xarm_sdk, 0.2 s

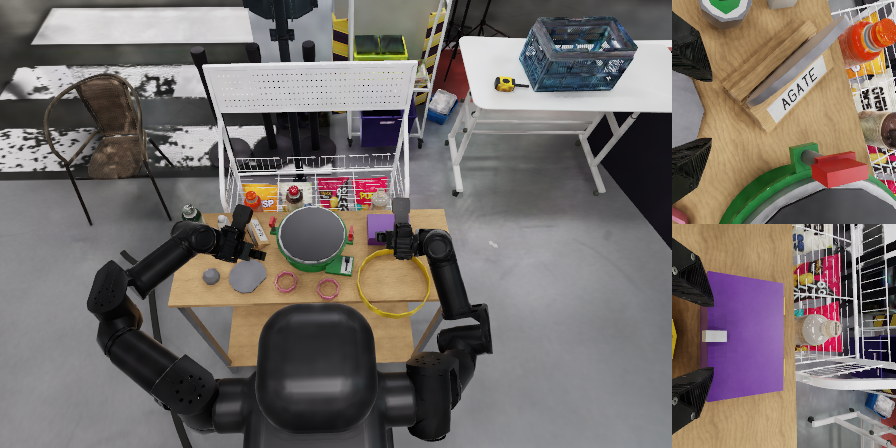R 571 -239 193, 61 -1 -79, -1 -100 1, 58. L 528 228 148, 40 -12 -91, -31 -95 0, 54. Camera -147 -31 1361, 54 -1 -84, -2 -100 1
right.set_servo_cartesian([571.2, -239.4, 192.6, 179.3, -37.9, -0.2])
right.set_gripper_position(520)
left.set_servo_cartesian([528.1, 227.9, 148.5, -179.7, -24.7, -17.9])
left.set_gripper_position(487)

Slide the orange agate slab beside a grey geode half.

right.set_servo_cartesian([571.2, -239.6, 192.4, 179.3, -37.9, -0.1])
right.set_gripper_position(511)
left.set_servo_cartesian([527.9, 228.2, 148.4, -179.8, -24.6, -17.8])
left.set_gripper_position(613)
